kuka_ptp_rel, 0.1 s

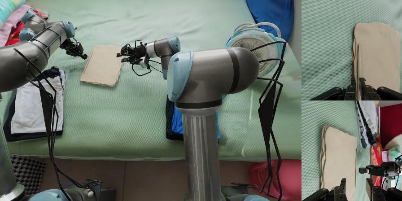R joints 98 -35 84 -168 -29 32, 689 184 104, 10 90 -42, 4 42 91, 40. L joints 101 -33 59 -105 -123 200, 749 420 39, -6 -58 -82, -8 -81 58, 10. Camera 79 0 814, 45 2 -89, 2 -100 -1

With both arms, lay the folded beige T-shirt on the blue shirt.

R: GRIP(40.4)
L: PTP_REL {A1 -2.03, A2 -1.76, A3 2.40, A4 -2.00, A5 5.58, A6 -2.19}
L: GRIP(21.1)
